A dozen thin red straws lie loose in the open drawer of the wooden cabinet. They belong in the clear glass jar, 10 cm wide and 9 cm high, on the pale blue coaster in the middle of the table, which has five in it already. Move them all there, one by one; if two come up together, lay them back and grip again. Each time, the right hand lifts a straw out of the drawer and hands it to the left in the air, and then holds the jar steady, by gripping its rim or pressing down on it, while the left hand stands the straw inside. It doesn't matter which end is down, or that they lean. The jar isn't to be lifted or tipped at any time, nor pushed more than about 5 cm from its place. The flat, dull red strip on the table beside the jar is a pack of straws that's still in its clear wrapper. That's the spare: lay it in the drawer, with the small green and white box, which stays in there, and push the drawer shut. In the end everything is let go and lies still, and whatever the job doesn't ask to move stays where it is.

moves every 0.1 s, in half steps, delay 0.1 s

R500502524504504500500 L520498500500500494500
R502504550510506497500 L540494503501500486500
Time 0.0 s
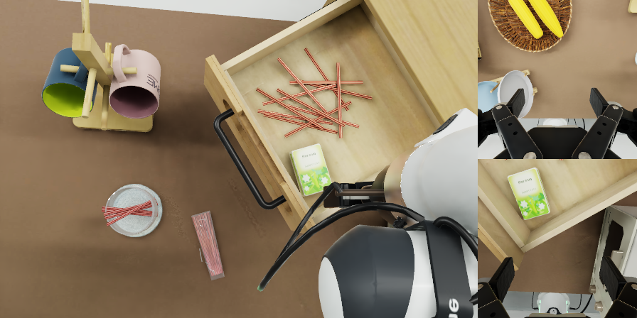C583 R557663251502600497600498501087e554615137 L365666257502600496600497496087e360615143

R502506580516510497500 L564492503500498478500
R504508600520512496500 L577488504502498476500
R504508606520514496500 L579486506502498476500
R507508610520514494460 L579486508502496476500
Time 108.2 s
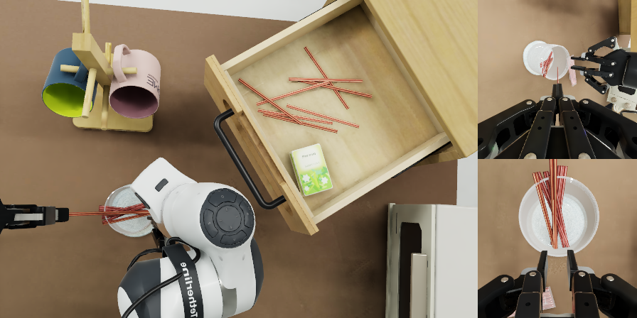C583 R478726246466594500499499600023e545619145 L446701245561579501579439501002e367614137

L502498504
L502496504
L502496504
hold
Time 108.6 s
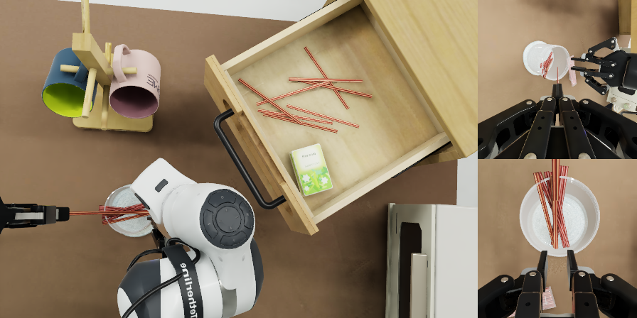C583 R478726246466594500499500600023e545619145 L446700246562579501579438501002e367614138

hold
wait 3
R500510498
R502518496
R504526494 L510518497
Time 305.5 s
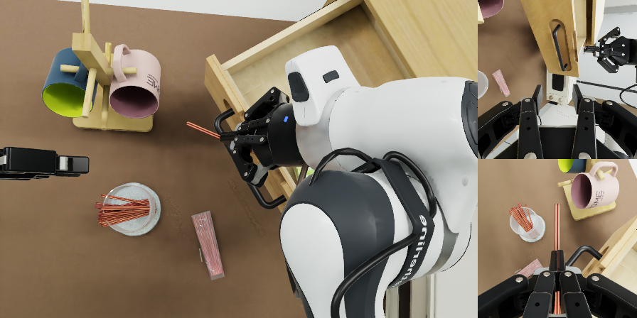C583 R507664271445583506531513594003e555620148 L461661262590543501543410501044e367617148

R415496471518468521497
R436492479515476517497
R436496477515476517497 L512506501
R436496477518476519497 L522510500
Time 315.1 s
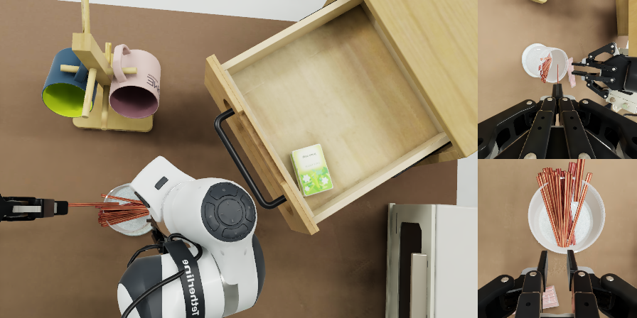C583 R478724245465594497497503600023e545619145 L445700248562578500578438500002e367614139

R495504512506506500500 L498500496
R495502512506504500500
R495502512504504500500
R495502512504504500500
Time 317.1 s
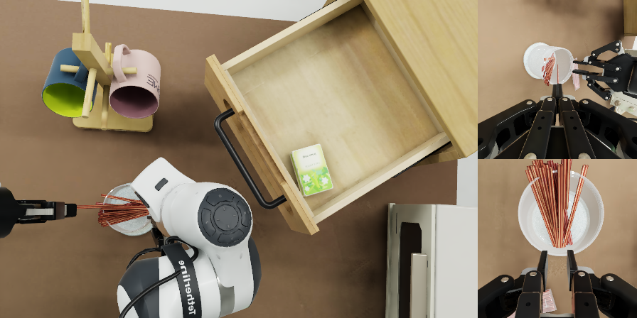C583 R478728247466594500500500600023e545619146 L448708247560580501580440501002e368615142

R503516488 L550572502
R503516488 L538552503
R503516488 L536544501
R503516488 L532538503502502494498
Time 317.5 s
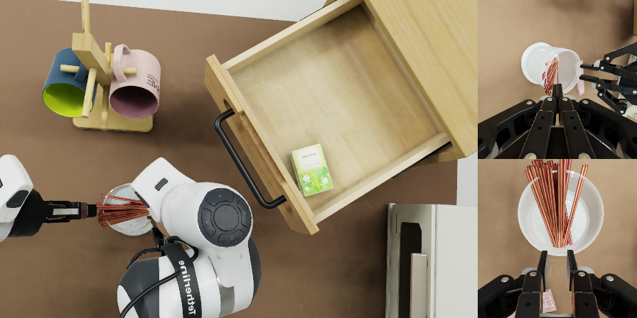C583 R478728247466594500500500600023e545619146 L454718247560580500580440502002e371617147

R503516488 L524524504502502494514
R503516488 L518514503502504494512
R503516488 L514504503502504494512
R503516488 L512498505504504494500
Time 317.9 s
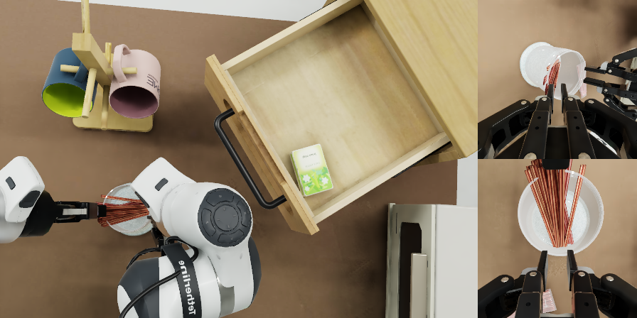C583 R478728247466594500500500600023e545619146 L455722246560580500580440503013e372619150

R503516488 L512496505504504494500
R503516488 L512496505504504494500
R503516488 L510498503
R503516488 L508500503
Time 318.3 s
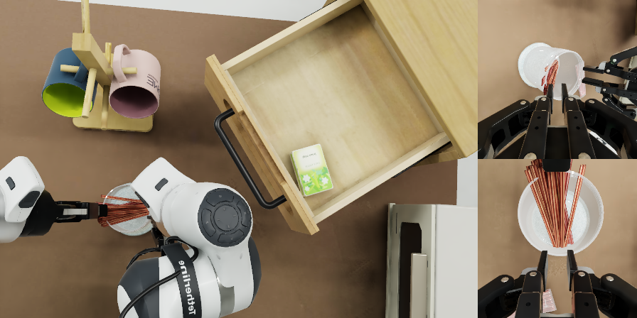C583 R478728247466594500500500600023e545619146 L456721247561579500579439501014e372619150

R503516488 L506502504
R503516488 L504502502
R503516488
R503516488 L490486501
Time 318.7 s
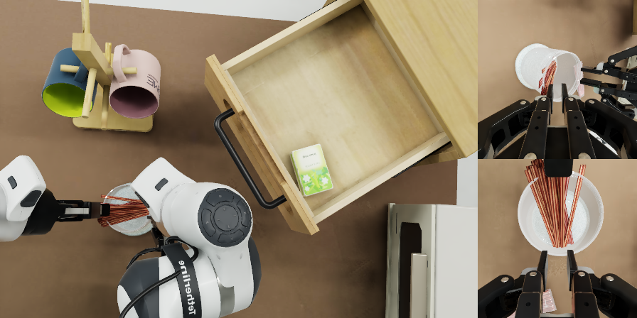C583 R478728247466594500500500600023e545619146 L457722247562579500579438500014e372619151

R503516488 L478472500
R513506483496512496500 L458450499
R522496478494528494500 L440432497
R536496469493540491500 L425418492
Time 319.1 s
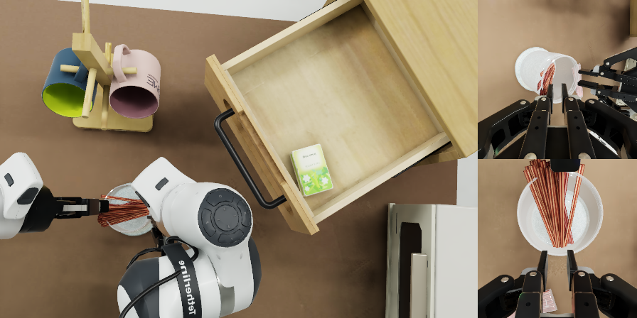C583 R478728247466594500503501600023e545619146 L456719249562578502578438500014e371619150

R545496460493546489500 L417412489
R537492465495534490500 L432436483496502504500
R541492463497536490500 L432440481496502504507
R545496464497540490500 L430440481494502506507
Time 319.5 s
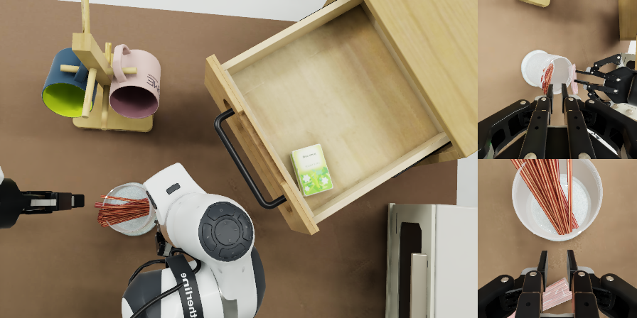C583 R482729244470595503523505597023e544617142 L448708251564577503577436500014e368616144

R538496469497532492500 L440456481494502506507
R539500467497536492540 L432448483494502506506
R543502466497540492540 L427442486493502507506
R536500471500532494540 L439454485493502507505
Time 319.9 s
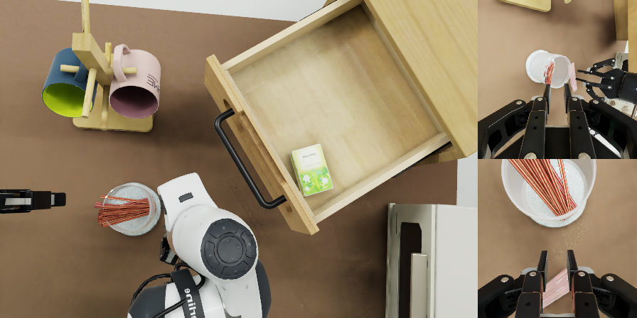C583 R487730241475597505541506591029e544615138 L442701251564577503577436499023e367615141

R537502467500536494529 L433446487493500507506
R541504465499542492516 L429440488493500507506
R536502469500532494500 L441454485493500507506
R537506467500534494500 L435446485493500507506
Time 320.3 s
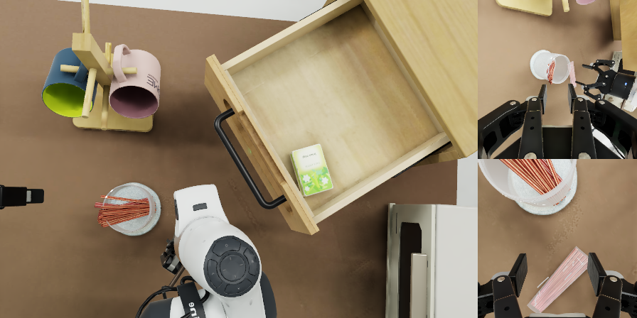C583 R492732238479597509559505580065e545614134 L433692253564577503577436499032e365614138

R541508467500540494500 L429442486493500507506
R534506473502532494500 L441454485493500507506
R536512471502536494500 L435450485493498507507
R536514471502540496500 L433448485493498507505
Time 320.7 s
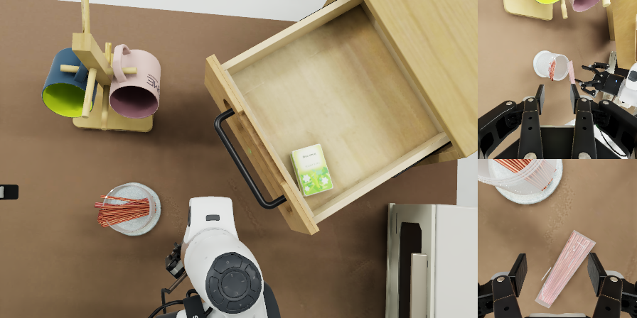C583 R496733235483598512571504570065e545613132 L428685254564577503577436498038e364613136

R530512474502532496500 L442458483493498507505
R532518473502536496500 L442460483493498507500
R532522473502542496500 L446462482491498507500
R532530475504546496500 L456472481491500507500
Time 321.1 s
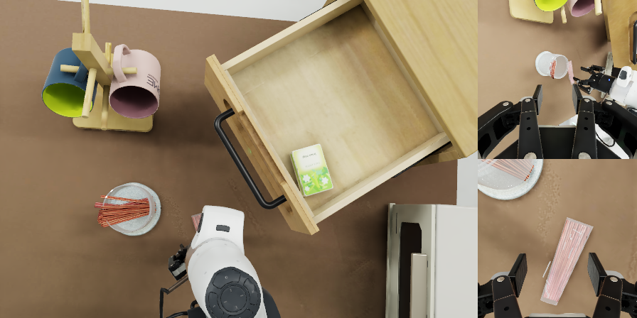C583 R499737233487598515583503556065e545613130 L422679255564577503577436498043e363613135

R528532478504544496500 L464482481491498507500
R522528480504538498500 L472492478491498507500
R517524485502526498500 L476498478491498507500
R513520489500516500500 L478500478491498507500
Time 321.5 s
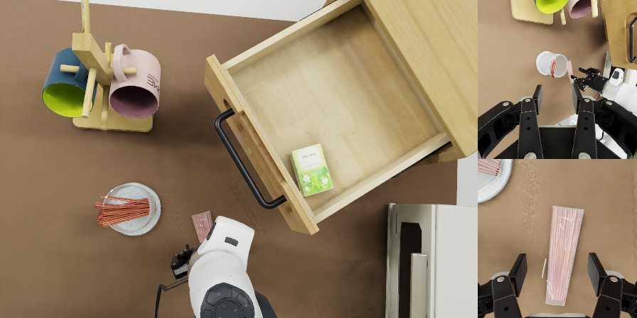C583 R502742231492598519593501537065e545613130 L420676255564577503577436498043e362613135

R509520493500510500500 L478500478491498507500
R508520495500508500500 L480498481493498507500
R508524495500506500500 L485496487496498504500
R508524495 L493496493
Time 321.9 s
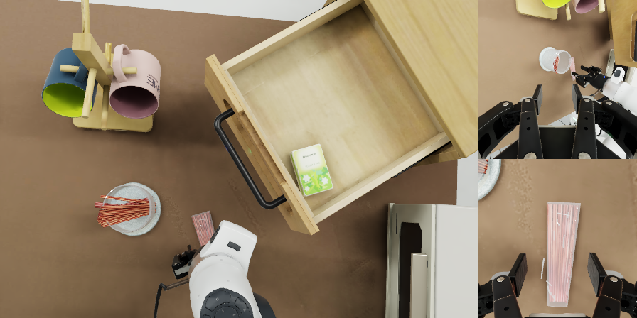C583 R503744230493598520595500532065e545613131 L417676253562579500579438500043e362613134

R506518498 L498498496
R506512498
R506506498 L502506500
R506504498 L502506500
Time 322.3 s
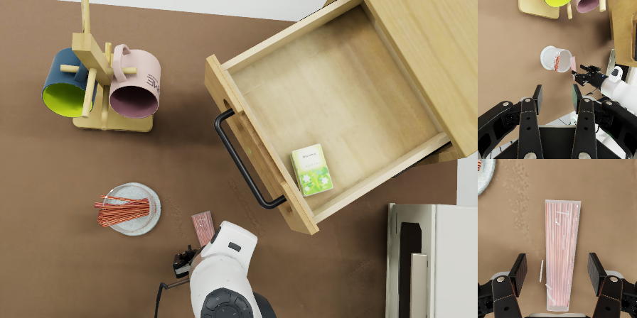C583 R503746230493598520595501531065e545613132 L417675253561579500579439501043e362613134

R506504498 L502506500
R506504498 L502504500
R504502498
hold
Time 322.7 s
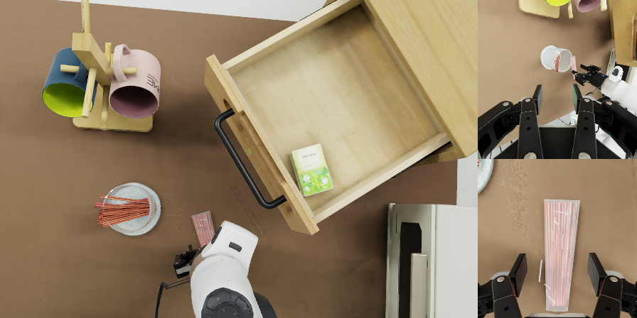C583 R504746230493598519595501531065e545613132 L417676252561579500579439501043e362613134

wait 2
R500508500
R500516500
R500524500
R500530500
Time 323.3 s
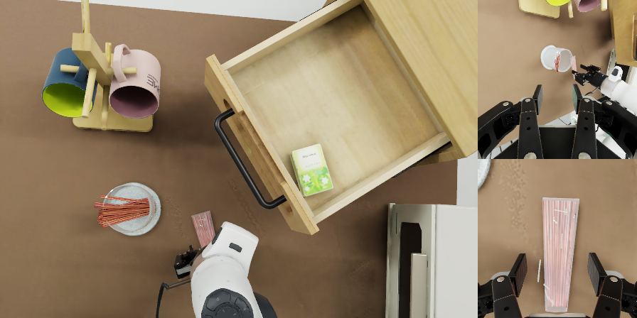C583 R504748229493598520595500531065e545614133 L417676252561579500579439501043e362613134

R500530502
R498528502
R498520502500502500460
R498510502500502500460
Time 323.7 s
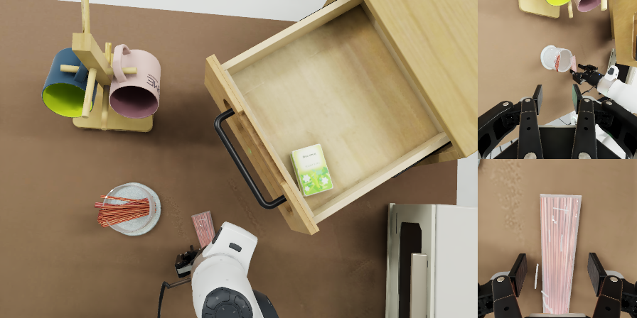C583 R504752229494598519595500531065e545615136 L417676252561579500579439501043e362613134

R498504502500500500460
R498506498498500500460
R500504494496500500468
R498504494496500500470
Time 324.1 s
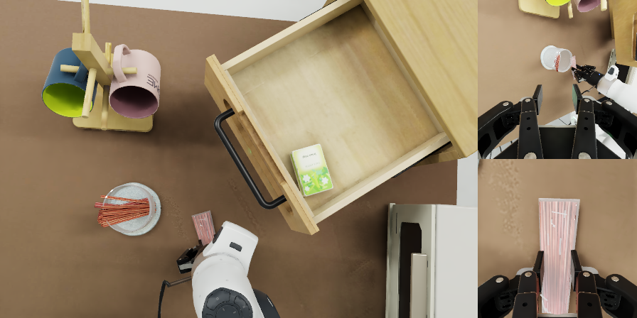C583 R505751230494598521595500530029e545615136 L417676252561579500579439501043e362613134

R498504494496500500471
R498504494496500500471
R498504494
R498504494
R498504494
R498504494
R497472492
R497442492
R495398490
